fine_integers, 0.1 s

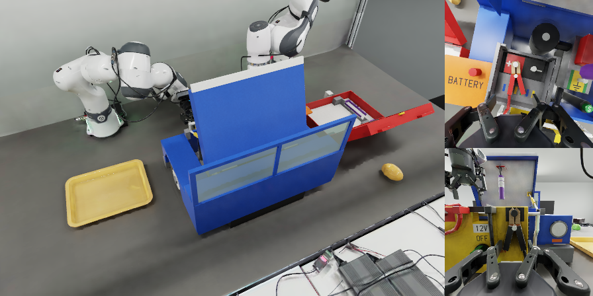R 289 -104 117, 100 -1 0, -1 -100 1, 62. L 442 110 252, 11 3 -99, 27 -96 0, 85. Camera 1335 -459 1077, -64 29 -71, 41 91 0
28916,-10423,11718,22150,-1,22088,6162,44173,11041,25223,-30938,-4200,-1838,8500

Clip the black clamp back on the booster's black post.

28521,-10212,11538,22184,78,22120,7976,44173,11045,25223,-30945,-4205,-1823,8495
